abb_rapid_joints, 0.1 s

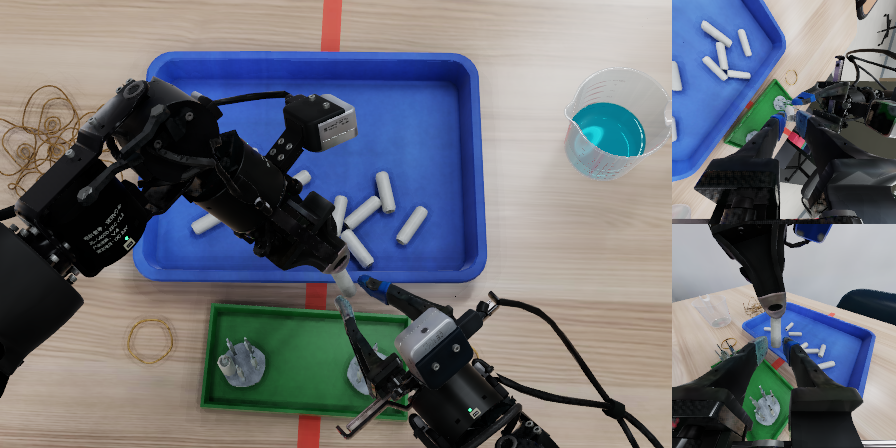R joints 2 36 -56 75 26 1 36, 255 -40 127, 70 70 -13, 70 -71 0, 18. L joints -43 -18 51 68 -76 -9 77, 277 -21 149, -19 -60 -78, -57 -58 58, 12. Camera 53 -39 900, 32 2 -95, 7 -100 0
T_ROB_R: MoveAbsJ [1.7,36.2,-56.1,75.1,25.8,1.4,36.1], vmax, fine, tool0;
T_ROB_R: g_MoveTo 18.1;
T_ROB_L: MoveAbsJ [-42.8,-18.3,51.1,68.1,-75.8,-9.3,77.1], vmax, fine, tool0;
T_ROB_L: g_MoveTo 12.2;

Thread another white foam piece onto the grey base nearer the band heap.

T_ROB_R: MoveAbsJ [-0.4,38.9,-55.9,77.2,26.3,0.9,37.2], vmax, fine, tool0;
T_ROB_R: g_MoveTo 19.0;
T_ROB_L: MoveAbsJ [-43.9,-19.4,50.5,69.2,-76.9,-8.9,78.7], vmax, fine, tool0;
T_ROB_L: g_MoveTo 7.0;
